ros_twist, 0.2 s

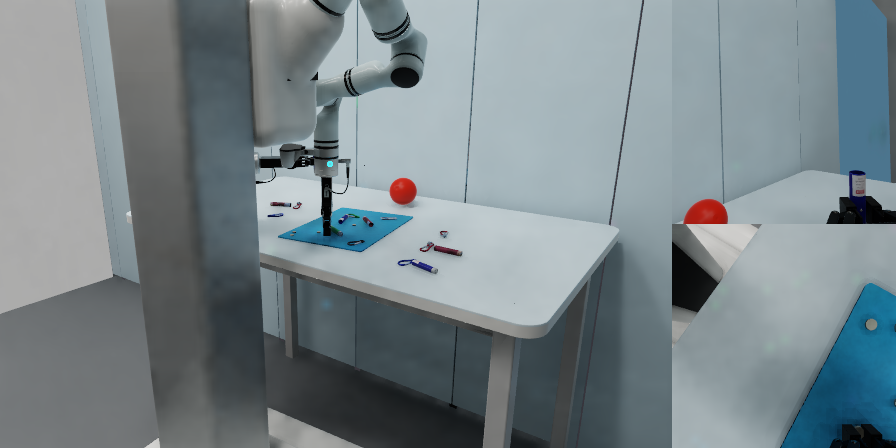R 187 -17 22, 0 0 -100, 83 56 0, 8. L 263 82 173, 62 -78 0, -78 -62 0, 12. Camera -765 -737 390, 78 57 -28, 59 -81 -1

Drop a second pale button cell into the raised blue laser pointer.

right_twist: {linear: {x: 0.051, y: 0.012, z: 0.214}, angular: {x: 0.00, y: 0.03, z: -0.18}}
right_gripper: {position: 0.000}
left_twist: {linear: {x: 0.000, y: 0.000, z: 0.000}, angular: {x: 0.00, y: 0.00, z: 0.00}}
left_gripper: {position: 0.000}
